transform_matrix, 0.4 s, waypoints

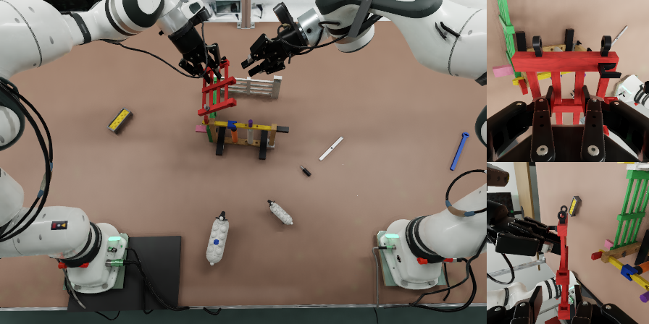R 462 9 354, -27 84 -47, 1 -48 -87, 41. L 473 119 299, -34 -48 -81, 1 -86 50, 37. Camera -85 30 1055, 34 0 -94, -1 -100 0
right matrix: 0.963 0.005 -0.268 0.462 0.237 -0.485 0.842 0.009 -0.126 -0.875 -0.468 0.354; gripper: 0.041
left matrix: 0.940 0.007 -0.341 0.473 -0.166 -0.864 -0.475 0.119 -0.298 0.503 -0.811 0.299; gripper: 0.037

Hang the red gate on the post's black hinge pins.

right matrix: 0.966 0.003 -0.260 0.445 0.229 -0.486 0.843 0.061 -0.124 -0.874 -0.470 0.321
left matrix: 0.940 0.008 -0.340 0.474 -0.166 -0.863 -0.477 0.118 -0.297 0.505 -0.810 0.299; gripper: 0.000
